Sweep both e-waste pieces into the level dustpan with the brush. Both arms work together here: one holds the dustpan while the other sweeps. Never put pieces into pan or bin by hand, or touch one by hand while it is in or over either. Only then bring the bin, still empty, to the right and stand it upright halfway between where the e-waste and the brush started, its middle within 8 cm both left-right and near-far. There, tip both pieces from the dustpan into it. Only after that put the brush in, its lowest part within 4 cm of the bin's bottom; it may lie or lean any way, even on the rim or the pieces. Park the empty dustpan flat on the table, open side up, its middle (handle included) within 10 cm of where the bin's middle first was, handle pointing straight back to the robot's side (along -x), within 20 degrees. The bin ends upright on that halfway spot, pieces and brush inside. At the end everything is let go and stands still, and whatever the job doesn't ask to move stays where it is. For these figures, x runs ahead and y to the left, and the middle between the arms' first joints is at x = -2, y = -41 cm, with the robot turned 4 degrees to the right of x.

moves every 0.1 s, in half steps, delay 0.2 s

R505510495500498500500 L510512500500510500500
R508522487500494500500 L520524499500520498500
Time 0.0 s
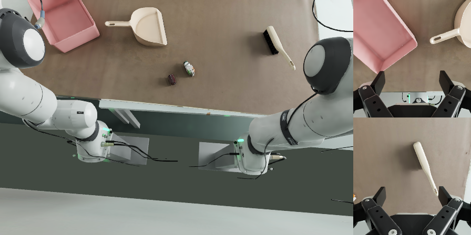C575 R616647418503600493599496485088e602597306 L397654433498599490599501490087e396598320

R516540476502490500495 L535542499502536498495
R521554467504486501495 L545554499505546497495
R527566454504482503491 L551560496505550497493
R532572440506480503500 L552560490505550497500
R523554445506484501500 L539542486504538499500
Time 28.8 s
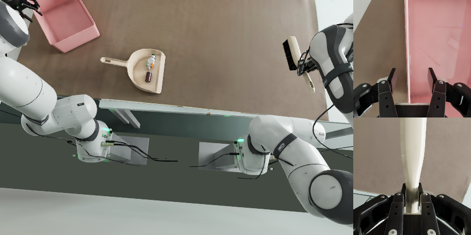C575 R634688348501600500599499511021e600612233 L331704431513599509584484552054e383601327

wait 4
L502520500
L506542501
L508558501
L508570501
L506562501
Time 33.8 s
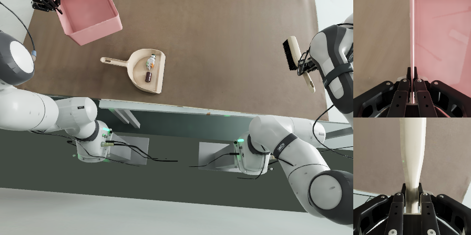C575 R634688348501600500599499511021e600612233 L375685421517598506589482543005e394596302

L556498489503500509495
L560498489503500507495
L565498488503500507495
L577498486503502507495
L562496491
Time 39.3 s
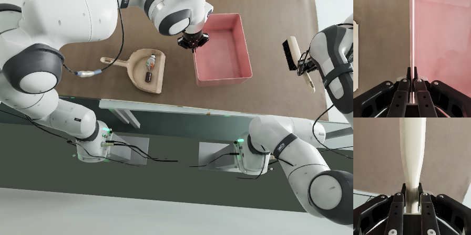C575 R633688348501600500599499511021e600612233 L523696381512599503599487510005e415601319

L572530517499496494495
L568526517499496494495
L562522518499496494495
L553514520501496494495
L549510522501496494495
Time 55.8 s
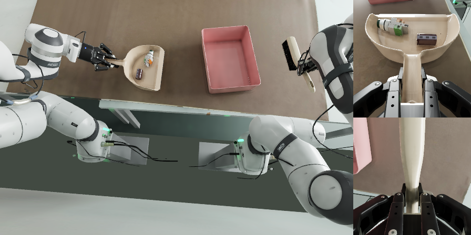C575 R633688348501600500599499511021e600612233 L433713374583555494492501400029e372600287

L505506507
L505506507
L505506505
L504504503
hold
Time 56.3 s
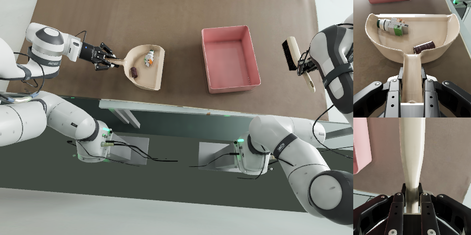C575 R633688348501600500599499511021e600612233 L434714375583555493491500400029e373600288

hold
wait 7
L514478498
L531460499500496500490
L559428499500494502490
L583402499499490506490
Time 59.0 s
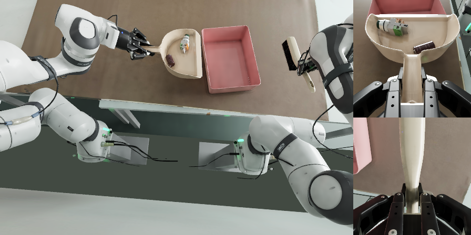C575 R633688348501600500599499511021e600612233 L480685373579561503503501400029e373602278

L588506518498490510490
L598502517498488510490
L581502515498490510490
L578496516499492518490
L578488518498492528490
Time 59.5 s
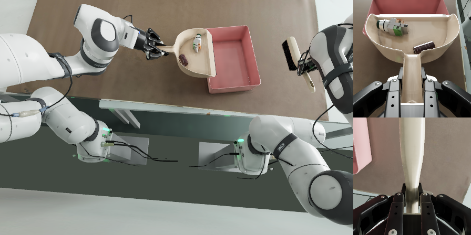C575 R633688348501600500599499511021e600612233 L496685373577564506507500400029e381599285

L570480519498492536490
L563474522500494540490
L551474526500494540490
L540476527498496540490
L538476528498496540490
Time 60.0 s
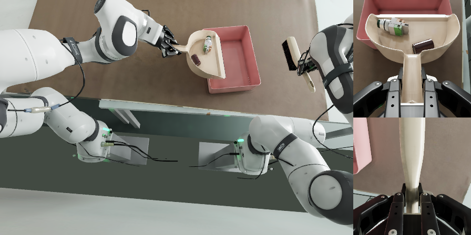C575 R633688348501600500599499511021e600612233 L507682373565576505509499400029e389597289

L538476528500496540490
L544480527500496540490
L550482528500496540490
L556486529498496540490
L562490530498496540490
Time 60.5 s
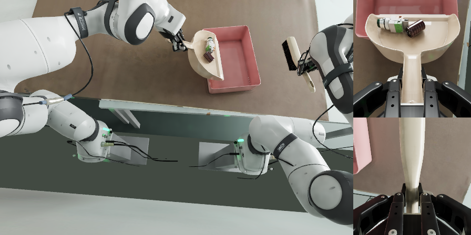C575 R633688348501600500599499511021e600612233 L512677373543590504509500400029e397597292

L564492532498496538490
L566494533499498534490
L568494533499498532490
L565494534499496532490
L554494531501496522490
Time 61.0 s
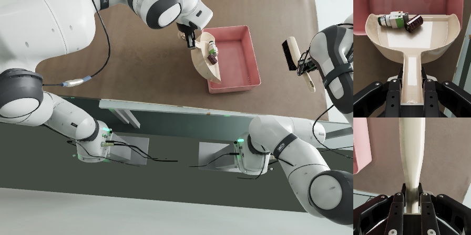C575 R633688348501600500599499511021e600612233 L520674374519598502509500400029e408597305

L554494529499496518490
L551496526501496516490
L545496521503496517490
L546496519504496515490
L538498518504496511490
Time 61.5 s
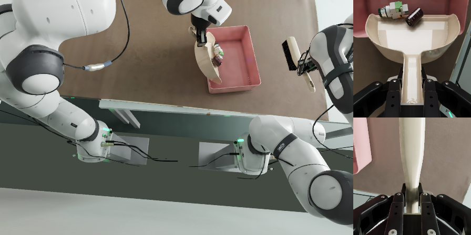C575 R633688348501600500599499511021e600612233 L526674376504600499509499400029e417601318

L533500519504496511490
L531502519504496511490
L533500519504496511490
L535500520506496511490
L531502519507496509490
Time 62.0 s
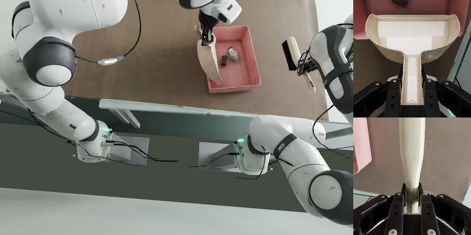C575 R633688348501600500599499511021e600612233 L530672376497600498508498400029e423605325

L527504518505496505490
L521506520506494503490
L515506521508494503490
L511504518508494503490
L512504516508496503490
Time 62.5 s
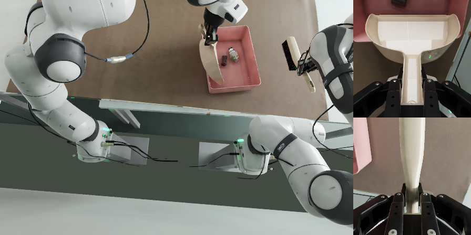C575 R633688348501600500599499511021e600612233 L533672376494600497508498400029e427608328

L512504512506496501490
L509504507
L505502505
hold
hold
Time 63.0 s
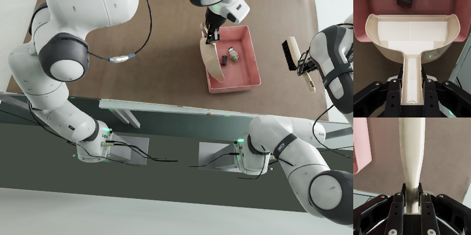C575 R633688348501600500599499511021e600612233 L534673378493600500510501401029e429609329

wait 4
L486480502501500496490
L475460502502500490490
L461434502502500484490
L449416500501500480490
L438414496499502480490
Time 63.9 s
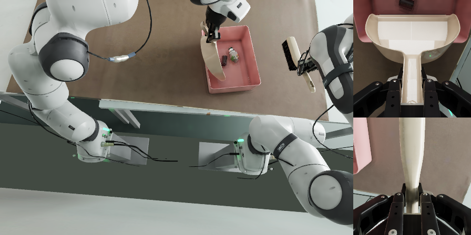C575 R633688348501600500599499511021e600612233 L534670379495600501511502401029e428608329

L421430500501498480490
L408448504503494480490
L399462511505490481490
L418482505504492486490
L414502509504486490490
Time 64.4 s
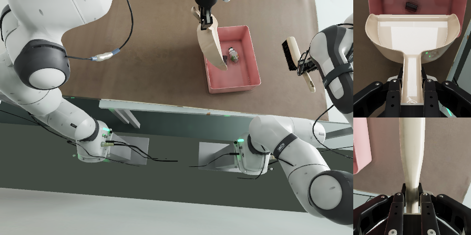C575 R633688348501600500599499511021e600612233 L526655382506600502514501401029e418602320

L411518510502482490490
L402528517502478490490
L417524513502482490490
L413524513504482490490
L409524512504480490490
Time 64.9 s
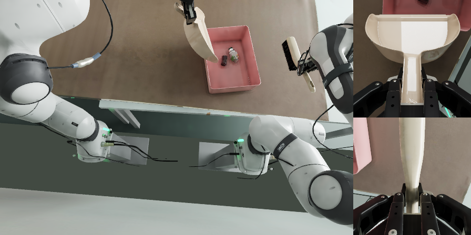C575 R633688348501600500599499511021e600612233 L512654386509599506525503403029e409598310

L401528515504478490490
L418524509504482490490
R490500502 L415524511504480490490
R481500505 L411524510504478488490
R472500508 L403526515504474488490
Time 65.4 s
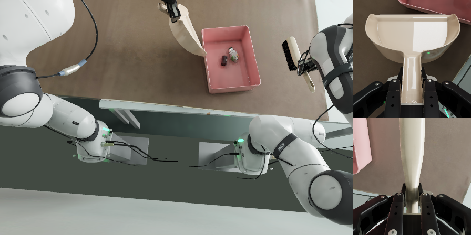C575 R633688348501600500599499511021e600612233 L498657391510599509536505407029e404596302

R470498508 L420522510504478488490
R458498510 L416522509504476488490
R445496514 L416524509504474488490
R435496516 L405526513504472488490
R439496515501504504490 L422522508504476488490
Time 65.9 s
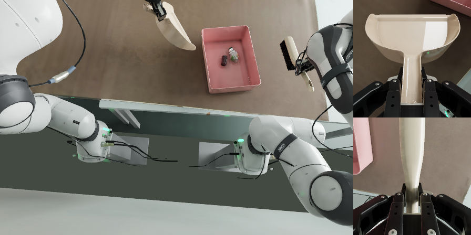C575 R631688349502600500599498512021e601612233 L485661396510599513548507412029e400596295

R433498516503504507490 L420522508504476488490
R425498517503504507490 L418524509504474488490
R416498519503504507490 L407526514506472487490
R427498515501504506490 L424522508506476489490
R427498517501504504490 L420522508506476489490
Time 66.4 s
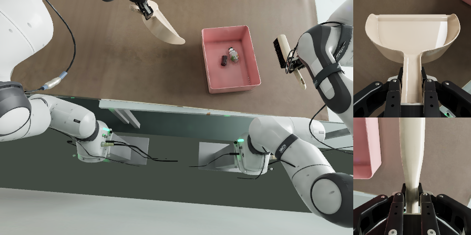C575 R623688351503600500599497512021e602612233 L471665401509598516559508420029e397597289

R422498518501506506490 L418522507506474487490
R416498521501506506490 L409524512506472487490
R428500519501504506490 L424520506506476489490
R428500519501504506490 L422520506506476489490
R424502523499504506490 L420522508506474489490
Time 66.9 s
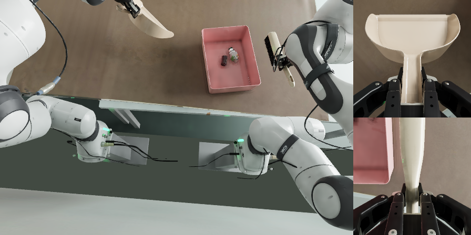C575 R612687354503600501599497512021e603612234 L457668406509598520570508429029e396597285

R415502525499504506490 L409524514508472487490
R428502523497504506490 L424520508506476489490
R427504525497504506490 L422522508508476489490
R423504526495506505490 L420522508508474489490
R414502531495506507490 L409524512508472489490
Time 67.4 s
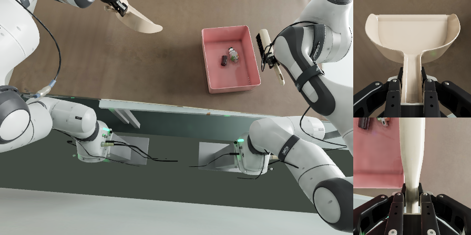C575 R603686356503600503599497512021e604611234 L443672411508597523579507439029e395598283

R427502529495504505490 L424518506507478491490
R424502531495504505490 L420520506507476491490
R420502532493504507490 L418520507507474491490
R410502533493504507490 L407522512509472491490
R423502528493504507490 L424518506507478493490
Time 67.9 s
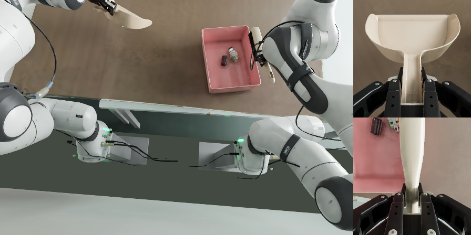C575 R593686358503600504599496512021e605610237 L430676415508596526587506451029e396598282

R420504530493504507490 L422520508509476493490
R416504529493504507490 L420522510509474493490
R408504530493504507490 L408524516509472493490
R421504526493504505490 L422522510507478493490
R419504528493504505490 L419524514507476495490
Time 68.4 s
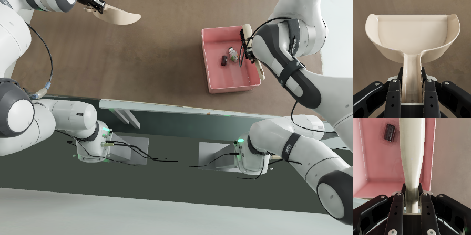C575 R583685361503600504599497511021e604607241 L416679420506595529593505464029e397598283

R414506529493504507490 L418526518507474495490
R406506530493504507490 L409532524507472495490
R419508526493504507490 L424528519505478495490
R417508526493504507490 L420530520505478495490
R415508525493506507490 L415530523507474495490
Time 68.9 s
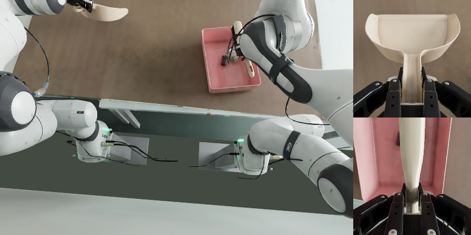C575 R572685364504600505599496511021e603603247 L401682424504594533598503479029e397598285

R407508526493506509490 L407532528507472495490
R419508524493504509490 L422528520507476497490
R426520521491504507490 L422532520505478497490
R432530520491504507490 L420532522505480497490
R434536518491504507490 L413532525507480497490
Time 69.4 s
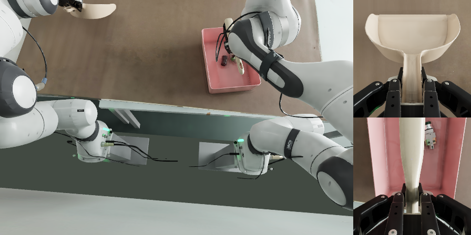C575 R563684367504600505599496511021e602601252 L388687428501594535600502491029e397597291

R443544515491504509490 L409540528505482497490
R452548511491504509490 L406546530505486497490
R460544508493504509490 L425540527504490499490
R465558505493504509490 L425544527504496499490
R467572501493504507490 L425548529
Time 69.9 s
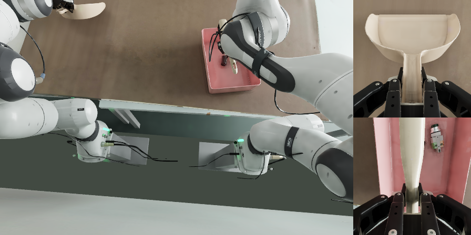C575 R559688369504600505599496511021e600599256 L375693432499593536600501501029e396596297

R470564499493504507490 L438536523
R470580497493504507490 L448546510
R470592497493506507490 L460554496
R470582497493506507490 L469550489
R470590497491506507490 L477560476
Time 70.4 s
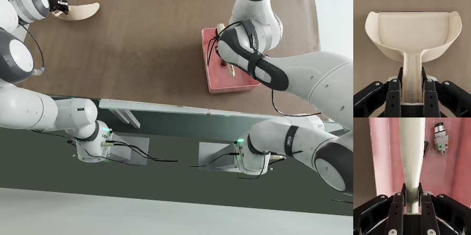C575 R559697370504600505599496511021e599598259 L366700436498593537600501501029e393596306

R470596497493506509490 L485568463
R472592498493506509490 L490572458
R474588496493506507490 L491572456
R474572496491506507490 L492566460
R474558496493506507490 L493560465
